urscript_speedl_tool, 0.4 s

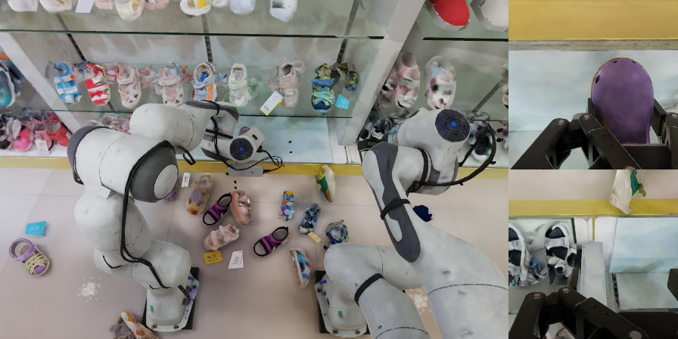R 387 703 529, 1 87 48, -100 0 3, 88. L -35 938 707, 1 80 61, -100 0 2, 54. Camera 1108, 0 84 54, 100 0 0

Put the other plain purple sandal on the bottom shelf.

speedl(in_tool([0.000, 0.000, 0.000, 0.00, 0.00, 0.00]), a=5) # right
rq_move(0) # right
speedl(in_tool([0.000, 0.002, 0.000, 0.00, 0.00, 0.00]), a=5) # left
rq_move(212) # left
